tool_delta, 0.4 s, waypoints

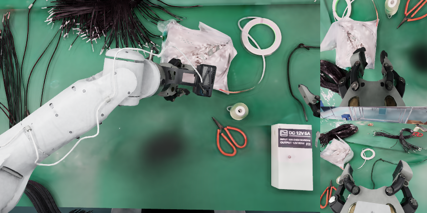R 348 699 156, -24 25 94, 97 0 25, 120. L 27 767 163, 54 83 14, -15 26 -96, 39. Camera 874, -5 99 13, 100 5 0

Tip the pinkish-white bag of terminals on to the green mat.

L483509551502499499499
